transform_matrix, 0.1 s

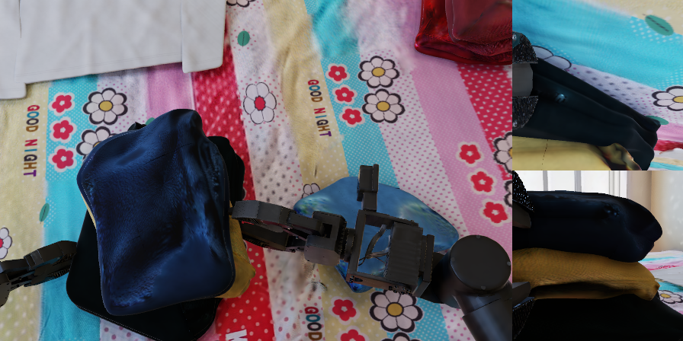R 402 12 147, 34 93 -10, -3 -10 -99, 53. L 398 295 41, 42 -71 -56, 28 -49 83, 0. Camera 155 2 819, 44 -4 -90, -8 -100 0
right matrix: 0.939 -0.029 0.344 0.402 -0.345 -0.096 0.934 0.012 0.006 -0.995 -0.100 0.147; gripper: 0.053
left matrix: 0.864 0.277 0.421 0.398 0.504 -0.488 -0.713 0.295 0.008 0.828 -0.561 0.041; gripper: 0.000

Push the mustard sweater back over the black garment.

right matrix: 0.940 -0.031 0.339 0.400 -0.340 -0.095 0.936 0.015 0.004 -0.995 -0.100 0.147; gripper: 0.052
left matrix: 0.867 0.284 0.409 0.393 0.498 -0.494 -0.713 0.288 0.000 0.822 -0.570 0.035
